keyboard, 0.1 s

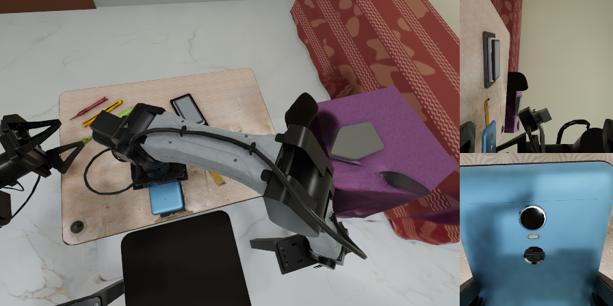R -100 556 143, -2 100 -7, 97 4 24, 72. L -304 480 214, 75 3 66, -2 -100 7, 91. Camera 614, 12 92 37, 99 -12 0

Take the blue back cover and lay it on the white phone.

R> f1 x7
